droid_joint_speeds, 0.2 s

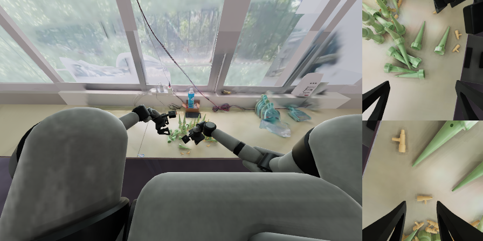R joints -14 22 -41 -96 -63 9 -85, 474 -46 55, -3 3 -100, 86 52 -1, 40. L joints -22 52 -33 -114 -2 35 -61, 500 144 172, 9 -46 -89, -98 -18 -1, 89. Torso joints 708. Base. Camera 66 57 689, 70 0 -71, 0 -100 0

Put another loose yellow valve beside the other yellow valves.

[-0.17, 0.04, -0.11, 0.26, 0.06, -0.06, 0.24, 0.54, 0.00, 0.00, 0.00, 0.00, 0.00, 0.00, 0.00, 0.01, 0.000, 0.000, 0.000, 0.00]
